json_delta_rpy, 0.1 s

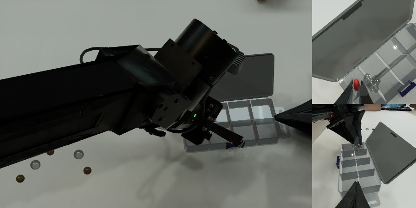R 354 -184 29, 9 97 -23, 100 -9 0, 0. L 359 -59 31, 37 -26 -89, -57 -82 0, 10. Camera 5 0 695, 49 -1 -87, -1 -100 0

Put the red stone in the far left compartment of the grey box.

{"right": {"position": {"x": 0.5, "y": 0.3, "z": 0.0}, "rotation": {"roll": -0.1, "pitch": -0.1, "yaw": -0.1}}, "left": {"rotation": {"roll": 0.1, "pitch": 0.2, "yaw": -0.1}, "grip": 0.28}}
